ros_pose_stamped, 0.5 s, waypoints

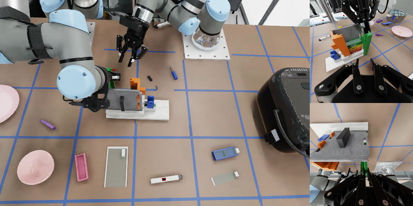R 378 -115 204, -64 3 -77, -4 -100 0, 9. L 283 -49 165, 63 -36 -69, -50 -87 1, 41. Camera 826 17 823, -47 7 -88, 2 100 7
right_pose: {position: {x: 0.3778, y: -0.1151, z: 0.2044}, orientation: {x: -0.940, y: 0.016, z: 0.341, w: 0.008}}
right_gripper: {position: 0.0088}
left_pose: {position: {x: 0.2828, y: -0.0492, z: 0.1651}, orientation: {x: 0.888, y: -0.236, z: 0.380, w: 0.104}}
left_gripper: {position: 0.0405}

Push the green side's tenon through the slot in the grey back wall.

right_pose: {position: {x: 0.3867, y: -0.1137, z: 0.2046}, orientation: {x: -0.941, y: 0.018, z: 0.338, w: 0.006}}
right_gripper: {position: 0.0004}
left_pose: {position: {x: 0.2834, y: -0.0497, z: 0.1649}, orientation: {x: 0.888, y: -0.236, z: 0.380, w: 0.104}}
left_gripper: {position: 0.0411}
